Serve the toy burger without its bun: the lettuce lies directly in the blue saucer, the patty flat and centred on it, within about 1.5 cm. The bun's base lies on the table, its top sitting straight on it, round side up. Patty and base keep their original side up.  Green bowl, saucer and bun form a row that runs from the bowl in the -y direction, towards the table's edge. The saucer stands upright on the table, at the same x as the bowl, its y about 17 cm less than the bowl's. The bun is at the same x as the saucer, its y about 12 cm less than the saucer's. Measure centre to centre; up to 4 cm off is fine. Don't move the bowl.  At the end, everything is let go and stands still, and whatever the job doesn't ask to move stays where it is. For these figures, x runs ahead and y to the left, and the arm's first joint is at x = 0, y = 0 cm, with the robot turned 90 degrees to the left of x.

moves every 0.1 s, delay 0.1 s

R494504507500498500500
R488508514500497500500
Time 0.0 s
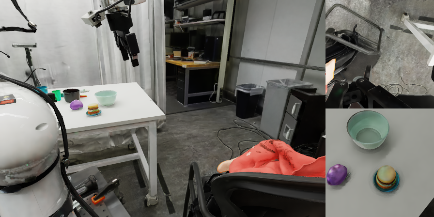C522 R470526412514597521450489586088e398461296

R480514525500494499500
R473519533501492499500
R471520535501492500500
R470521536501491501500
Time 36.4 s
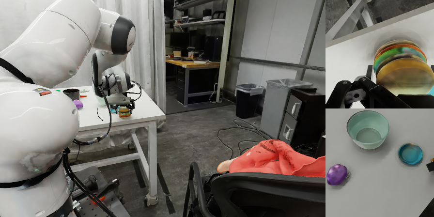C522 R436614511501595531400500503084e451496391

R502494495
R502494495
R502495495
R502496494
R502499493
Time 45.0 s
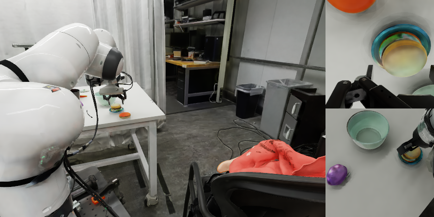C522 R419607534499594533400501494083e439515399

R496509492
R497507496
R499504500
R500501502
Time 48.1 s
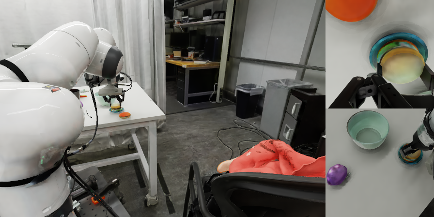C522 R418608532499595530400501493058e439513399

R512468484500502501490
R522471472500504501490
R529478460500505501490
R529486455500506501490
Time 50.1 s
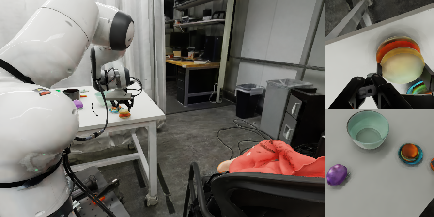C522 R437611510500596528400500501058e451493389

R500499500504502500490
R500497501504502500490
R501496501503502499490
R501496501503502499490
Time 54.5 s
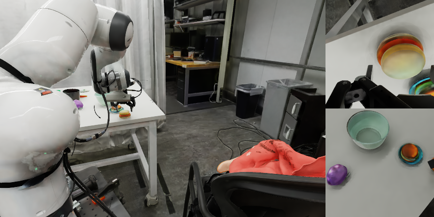C522 R437609513502595532400501504084e450492389

R498436480
R499436472
R500447469497498500500
R500459469497498500500
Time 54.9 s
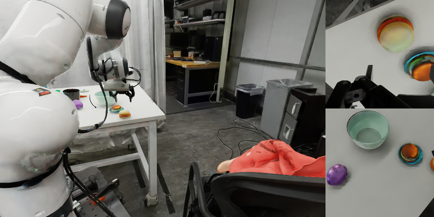C522 R437591512502594533400500504084e449484384

R500475473497498500500
R499488478
R499496482
R499499485
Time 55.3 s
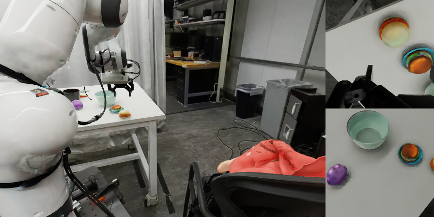C522 R437586508502595532400501504084e449479380

R499498487
R500497488
R500496490
R500496492
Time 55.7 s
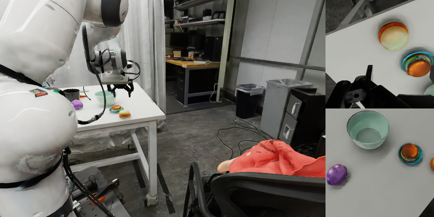C522 R437586506501595531400500503084e449478379

R500497495
R499499498
hold
hold
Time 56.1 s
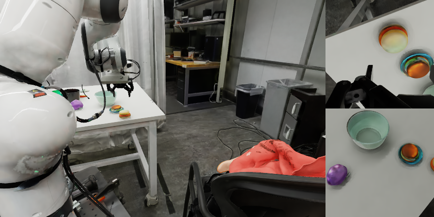C522 R437585505501595531400501502084e449476377

R500501502
R500501502
R500501503
R500501503
R500501503
R500501503
R500501503
R500501503
R500501503
R500501503
R500501502
R500501502
hold
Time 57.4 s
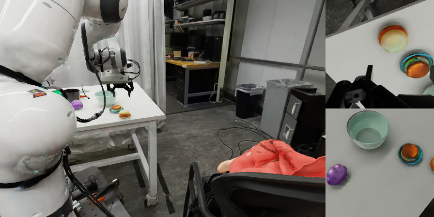C522 R437585505501595531400500502084e450477378

hold
hold
hold
hold
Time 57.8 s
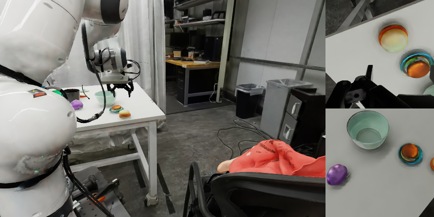C522 R437585505501595531400500502084e450477378

hold
hold
hold
hold
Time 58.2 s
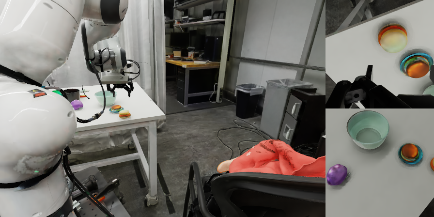C522 R437585505501595531400500502084e450477378

hold
hold
hold
hold
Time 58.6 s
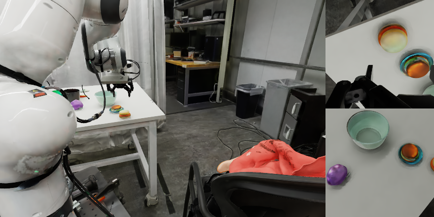C522 R437585505501595531400500502084e450477378

hold
hold
hold
hold
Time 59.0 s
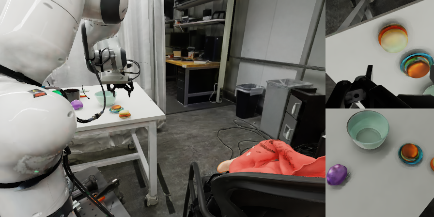C522 R437585505501595531400500502084e450477378

done
